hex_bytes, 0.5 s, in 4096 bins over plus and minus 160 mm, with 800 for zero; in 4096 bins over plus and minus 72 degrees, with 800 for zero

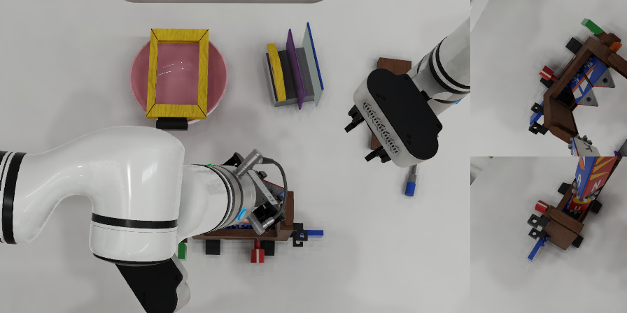R 169 771 239, -25 97 -5, -55 -10 83, 39. L 36 708 155, 32 92 23, -58 0 82, 28. Camera 950, 0 96 27, 100 0 0

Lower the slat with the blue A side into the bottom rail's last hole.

8048008008008008006119F363397A95F967ADBFFF
